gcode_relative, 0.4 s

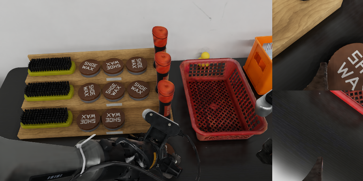R 211 -231 149, 25 13 -96, 56 -83 4, 82. L 264 -14 22, 43 -35 -83, -64 -77 -1, 65. Camera 0 34 569, 66 2 -75, -3 -100 -4

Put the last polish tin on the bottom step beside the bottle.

T1 G91 G1 X0.0 Y0.0 Z0.0 A0.0 B0.0 C0.0 S82.3
T2 G91 G1 X1.5 Y2.2 Z18.2 A-0.1 B0.0 C-0.5 S57.4
